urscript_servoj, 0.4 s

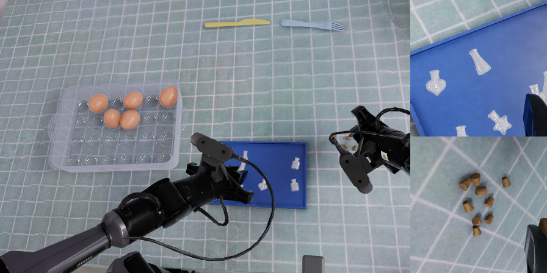R joints 31 84 -33 -22 -1 -76, 300 -118 81, 55 33 -77, 59 50 64, 7. L joints -46 65 -27 16 18 -30, 214 117 91, 47 -42 -78, -47 -86 19, 15. Camera -30 7 863, 38 21 -90, 6 -98 -21
servoj([0.5445, 1.4714, -0.5679, -0.3789, -0.0253, -1.3208]) # right
rq_move(236) # right
servoj([-0.8000, 1.1373, -0.4706, 0.2867, 0.3113, -0.5293]) # left
rq_move(218) # left

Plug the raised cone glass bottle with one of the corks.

servoj([0.4651, 1.4542, -0.4842, -0.4967, -0.3947, -1.4895]) # right
rq_move(249) # right
rq_move(228) # left
